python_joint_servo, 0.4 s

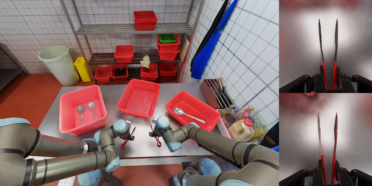R joints 113 -99 145 -144 -92 -161, 260 -86 63, 13 1 -99, 8 -100 0, 25. L joints 23 -111 152 -136 -84 -226, 251 150 62, 13 -5 -99, -34 -94 0, 24. Camera -94 53 986, 66 -1 -75, -3 -100 -1
right.servo_j([1.977, -1.721, 2.536, -2.520, -1.613, -2.811])
right.gripper.move(0.025)
left.servo_j([0.396, -1.938, 2.659, -2.382, -1.467, -3.951])
left.gripper.move(0.024)

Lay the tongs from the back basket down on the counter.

right.servo_j([1.976, -1.903, 2.408, -2.218, -1.613, -2.811])
right.gripper.move(0.024)
left.servo_j([0.398, -2.117, 2.505, -2.059, -1.468, -3.949])
